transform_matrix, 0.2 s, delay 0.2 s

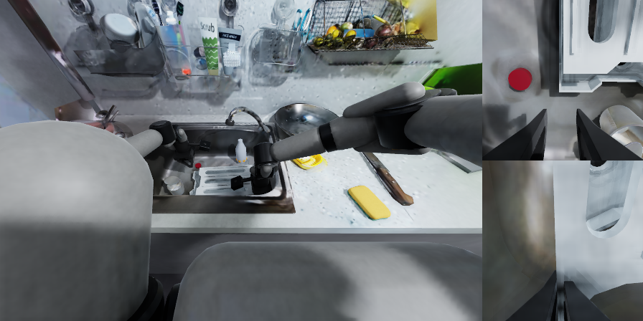R 417 -10 -118, 0 -4 -100, 100 7 -1, 4. L 554 288 -79, 1 -10 -99, -100 -6 -1, 26. Base. Camera 65 60 441, 70 1 -72, 0 -100 -1
right matrix: -0.067 0.998 -0.003 0.417 0.997 0.066 -0.036 -0.010 -0.036 -0.006 -0.999 -0.118; gripper: 0.004
left matrix: 0.064 -0.998 0.014 0.554 -0.993 -0.065 -0.099 0.288 0.100 -0.007 -0.995 -0.079; gripper: 0.026
base: 0.000 0.000 0.000

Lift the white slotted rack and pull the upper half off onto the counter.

right matrix: -0.067 0.998 -0.001 0.417 0.997 0.067 -0.036 -0.010 -0.036 -0.004 -0.999 -0.118; gripper: 0.000
left matrix: 0.063 -0.998 0.012 0.554 -0.993 -0.064 -0.094 0.287 0.095 -0.006 -0.995 -0.083
